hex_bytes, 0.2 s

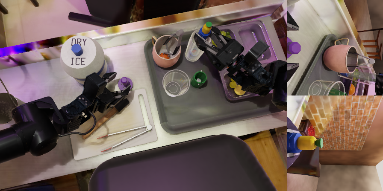R 177 646 337, -69 0 72, 72 1 69, 31. L -76 748 214, 59 51 63, 73 0 -68, 57. Camera 821, 0 98 22, 100 0 0

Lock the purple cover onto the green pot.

800800800800800800DC77E47F888F80080080074A
